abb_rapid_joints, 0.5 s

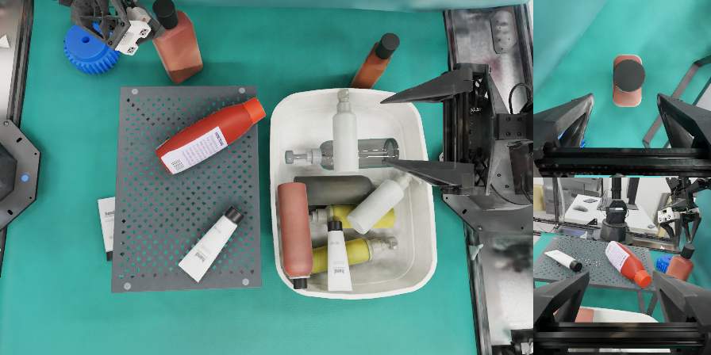R joints 0 -56 71 3 -12 -13, 7 -184 285, 2 100 -5, 99 -1 16, 65. L joints 33 -15 31 1 39 -5, 209 147 205, 32 -47 -82, -80 -59 3, 64. Camera -127 -8 691, 18 -5 -98, 0 -100 5
T_ROB_R: MoveAbsJ [-0.3,-56.1,70.8,3.5,-12.2,-12.6], vmax, fine, tool0;
T_ROB_R: g_MoveTo 65.4;
T_ROB_L: MoveAbsJ [32.5,-15.3,31.2,0.9,39.3,-5.1], vmax, fine, tool0;
T_ROB_L: g_MoveTo 63.6;

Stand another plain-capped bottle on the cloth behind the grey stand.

T_ROB_L: MoveAbsJ [22.8,-7.4,10.5,1.2,66.7,-12.7], vmax, fine, tool0;
T_ROB_L: g_MoveTo 65.3;
